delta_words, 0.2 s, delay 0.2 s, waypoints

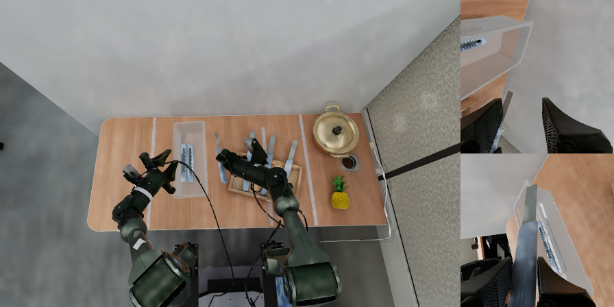R -27 776 242, -70 55 47, 47 84 -28, 24. L -194 762 243, 38 36 85, -36 -79 50, 41. Camera 931, 0 95 32, 100 0 0

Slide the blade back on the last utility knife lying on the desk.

R right 2 up 15 away 5 tipnear 5 cw 1 tipleft 7 close 24 L right 40 up 3 away 7 cw 6 tipleft 1 close 1
